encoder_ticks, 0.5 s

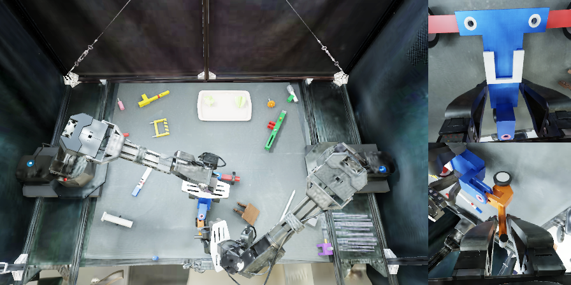R joints 41 36 -10 -49 68 -130, -225 21 84, 48 51 -72, -81 -5 -58, 11. L joints -12 32 -5 1 63 -93, -104 7 32, 1 -1 -100, -17 -99 0, 44. Camera -319 -5 974, 41 -2 -91, -2 -100 2
2509,2452,1929,1495,2825,566,11,1915,2410,1993,2055,2762,986,44

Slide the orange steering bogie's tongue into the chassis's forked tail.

2503,2438,1952,1500,2815,563,0,1915,2410,1993,2055,2762,986,0
